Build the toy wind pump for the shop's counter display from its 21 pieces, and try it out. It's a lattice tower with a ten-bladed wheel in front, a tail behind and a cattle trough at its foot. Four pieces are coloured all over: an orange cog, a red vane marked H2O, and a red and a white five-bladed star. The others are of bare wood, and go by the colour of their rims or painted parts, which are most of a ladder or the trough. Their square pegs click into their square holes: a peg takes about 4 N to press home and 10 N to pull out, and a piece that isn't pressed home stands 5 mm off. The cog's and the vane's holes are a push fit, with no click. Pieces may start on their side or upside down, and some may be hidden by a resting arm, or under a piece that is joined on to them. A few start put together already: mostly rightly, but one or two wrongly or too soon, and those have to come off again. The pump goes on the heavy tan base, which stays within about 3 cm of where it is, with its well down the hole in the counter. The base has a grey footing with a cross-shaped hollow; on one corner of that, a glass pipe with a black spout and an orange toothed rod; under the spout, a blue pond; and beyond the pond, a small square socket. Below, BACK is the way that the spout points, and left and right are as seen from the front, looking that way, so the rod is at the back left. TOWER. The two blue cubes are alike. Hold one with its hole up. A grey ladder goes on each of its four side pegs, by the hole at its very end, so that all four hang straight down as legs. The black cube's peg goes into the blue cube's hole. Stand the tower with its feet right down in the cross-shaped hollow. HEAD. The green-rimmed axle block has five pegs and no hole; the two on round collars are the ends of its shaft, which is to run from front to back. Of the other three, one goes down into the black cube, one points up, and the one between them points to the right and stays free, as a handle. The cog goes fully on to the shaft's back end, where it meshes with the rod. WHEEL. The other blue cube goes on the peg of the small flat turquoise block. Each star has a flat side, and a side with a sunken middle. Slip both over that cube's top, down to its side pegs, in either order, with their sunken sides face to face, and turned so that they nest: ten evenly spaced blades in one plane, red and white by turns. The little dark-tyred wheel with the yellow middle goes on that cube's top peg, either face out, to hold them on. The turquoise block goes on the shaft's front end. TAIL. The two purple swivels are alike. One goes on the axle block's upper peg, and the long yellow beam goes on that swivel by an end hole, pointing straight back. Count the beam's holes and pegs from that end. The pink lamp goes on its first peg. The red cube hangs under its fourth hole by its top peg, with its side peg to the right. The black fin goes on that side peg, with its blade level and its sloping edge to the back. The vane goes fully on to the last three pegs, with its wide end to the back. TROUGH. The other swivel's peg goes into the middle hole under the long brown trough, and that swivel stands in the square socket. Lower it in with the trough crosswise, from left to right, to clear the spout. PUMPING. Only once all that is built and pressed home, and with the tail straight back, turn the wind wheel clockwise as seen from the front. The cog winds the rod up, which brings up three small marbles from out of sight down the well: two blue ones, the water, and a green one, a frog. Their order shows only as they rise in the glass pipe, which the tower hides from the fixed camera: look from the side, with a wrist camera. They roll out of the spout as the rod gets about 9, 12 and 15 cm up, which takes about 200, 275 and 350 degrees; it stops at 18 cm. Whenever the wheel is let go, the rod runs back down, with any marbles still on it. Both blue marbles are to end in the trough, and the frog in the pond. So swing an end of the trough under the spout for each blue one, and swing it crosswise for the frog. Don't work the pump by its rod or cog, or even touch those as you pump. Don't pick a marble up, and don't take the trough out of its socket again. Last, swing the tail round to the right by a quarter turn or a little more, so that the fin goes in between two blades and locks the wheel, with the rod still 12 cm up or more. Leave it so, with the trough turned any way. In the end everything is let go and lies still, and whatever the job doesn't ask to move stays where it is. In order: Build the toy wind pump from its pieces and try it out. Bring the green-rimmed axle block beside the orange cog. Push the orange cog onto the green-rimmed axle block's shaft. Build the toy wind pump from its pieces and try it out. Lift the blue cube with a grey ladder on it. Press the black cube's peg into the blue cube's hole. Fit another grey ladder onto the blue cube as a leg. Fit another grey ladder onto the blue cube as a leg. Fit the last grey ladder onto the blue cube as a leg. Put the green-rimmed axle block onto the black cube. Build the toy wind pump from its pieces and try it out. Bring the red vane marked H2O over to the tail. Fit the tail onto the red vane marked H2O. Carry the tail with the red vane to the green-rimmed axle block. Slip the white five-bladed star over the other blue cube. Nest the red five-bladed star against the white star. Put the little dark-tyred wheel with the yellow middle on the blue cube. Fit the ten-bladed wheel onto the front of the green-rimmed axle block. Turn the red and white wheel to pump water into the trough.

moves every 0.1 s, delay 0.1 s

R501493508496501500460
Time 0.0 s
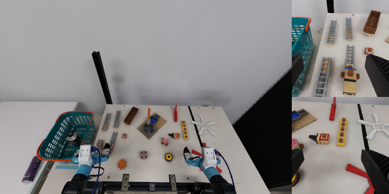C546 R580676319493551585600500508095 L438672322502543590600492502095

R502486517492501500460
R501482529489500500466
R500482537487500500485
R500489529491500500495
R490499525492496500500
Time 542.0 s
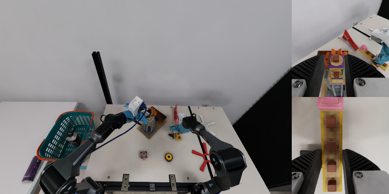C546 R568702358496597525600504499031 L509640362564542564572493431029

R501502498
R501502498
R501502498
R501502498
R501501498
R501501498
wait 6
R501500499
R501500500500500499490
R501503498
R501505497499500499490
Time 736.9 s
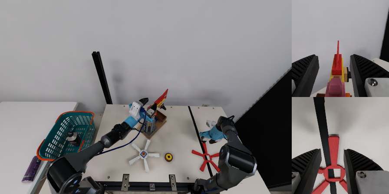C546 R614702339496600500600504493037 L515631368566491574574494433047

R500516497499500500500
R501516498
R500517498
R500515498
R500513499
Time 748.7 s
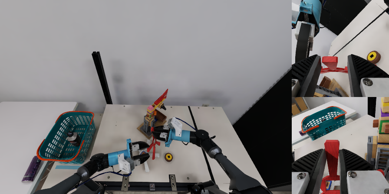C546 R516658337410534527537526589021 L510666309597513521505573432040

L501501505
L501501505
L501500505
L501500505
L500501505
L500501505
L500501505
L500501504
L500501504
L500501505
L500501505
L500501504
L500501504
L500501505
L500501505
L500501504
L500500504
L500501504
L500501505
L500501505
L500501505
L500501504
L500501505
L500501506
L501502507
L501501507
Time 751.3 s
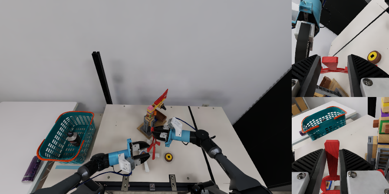C546 R516658337410534527537526589021 L510666309597514521505573432040

L501500506
L500499505
L500499504
L500499504
L500499504
L500499504
L501499504
L501500504
L501500504
L500499504
L500498503
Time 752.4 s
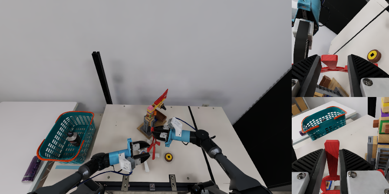C546 R516658337410534527537526589021 L510667310597514522505573432040

L501498503
L501499503
L501500504
L500500504
L500499504
L500499504
L501499503
L501499503
L501499504
L500499504
L500499504
L501499504
L501500503
L501500503499499500461
L500499504499499500461
L500501503499499500476
L500503503499499501479
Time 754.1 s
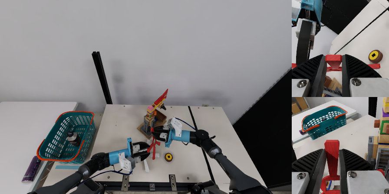C546 R516658336410534527536525590021 L510666310597513522506573432022

L500503503499500501479
L500503503499500501479
L501503502
L501502502
L501501501
L500501502
L500502502
L501502502
L501502501
hold
L500501502
L500502502
L501502501
L501502502
L501502502
L500502502
hold
hold
hold
L501501501
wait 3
L500501502
L500501502
hold
hold
R500501499500499500518
R500501499500499500518
R500501499500499500514
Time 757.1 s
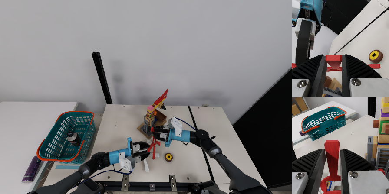C546 R516657337410533528537528589035 L510667310597515522505572431022

R500502498
R500503498502498498500 L500498500
R500503498502498498500
R500504497502498498500 L499498501
R508501495503498498500 L500498500
R516498493503498498500 L500498500
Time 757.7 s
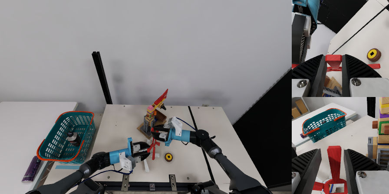C546 R516656337410532529538528588037 L510667311596515522504572431022

R524497490502497497500
R527499487501496496500
R520502487501496496500 L500502498503498505490
R512503490502496497500 L500505496505497509490
R506505493502497497500 L497505496509495514490
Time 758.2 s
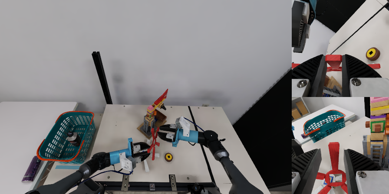C546 R525652335409531529538528588037 L510669310595520523501574432022

R503506495502497496500 L493502497513493516490
R502507495502497496500 L488497500515492516490
R502507495502497496500 L483494503517490515490
R502507496502498497500 L479489506518489514490
R502507496502498497500 L476487507518489513490
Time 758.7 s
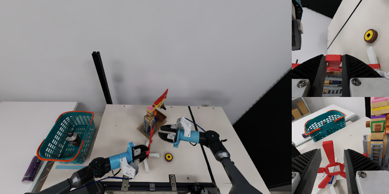C546 R525652334409531528537528588037 L506670309586534538489585449022

R502507496501498497500 L474487508517489513490
R502508496501498497500 L473489508517490513490
R501508496501498497500 L474493508517491516490
R501508496501497497500 L475496508516493517490
R501508496501497497500 L479503505513496520490
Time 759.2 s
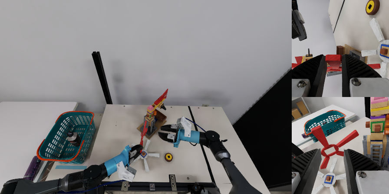C546 R525652334409531529538528588037 L497668311573540555474591468022

R501508496501497497500 L483508503511498521490
R501508497501498497500 L488512499510500523490
R502508497501498496500 L491514497510502523490
R502507497501498497500 L495517496509504524490
R501507498501498497500 L497518495509505524490
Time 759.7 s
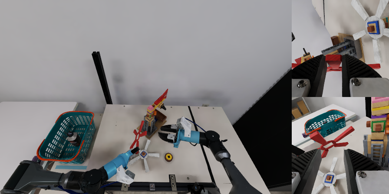C546 R525653334409532528537528589037 L493673311561552560448583481022

R501506498501498498500 L500518493509506524490
R501506498501498498500 L501519492509506524490
R501506498501498498500 L500519492509507524490
R501506498501499498500 L500518492509507523490
R501506498501499497500 L501518491509508523490
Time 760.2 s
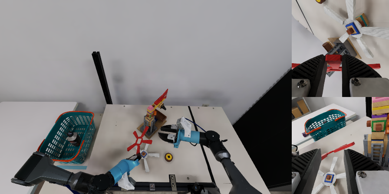C546 R525652334409532528537527589037 L493682306549563560422563496022

R501506498 L501518491509508523490
R501505499 L501518490509508523490
R501505499 L501518490509509523490
R500504499 L501519490510509523490
R500504499 L500518491510509522490
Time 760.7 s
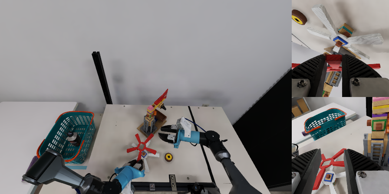C546 R525653334410533528537527589037 L494690301536570562408536513022

R500504499 L499511495508506516490
R501504499 L498509497507505513490
R501504500 L498507498506504512490
R501504499 L498507498506504512490
R500504499 L498506498506504511490
